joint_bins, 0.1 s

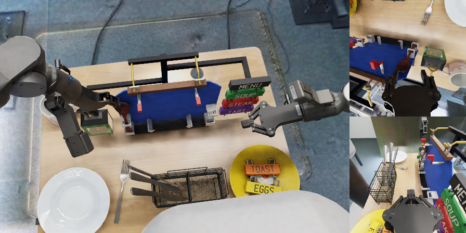R joints 28 72 -55 -94 51 -16 64, 316 -166 217, -1 95 -32, 100 1 1, 0. L joints -111 58 121 -104 10 -41 -48, 399 179 233, 8 -32 -94, -4 95 -32, 57. Camera 96 43 912, 36 -5 -93, -13 -99 0

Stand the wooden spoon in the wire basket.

128 128 128 128 128 128 128 0 129 129 127 127 130 131 131 205
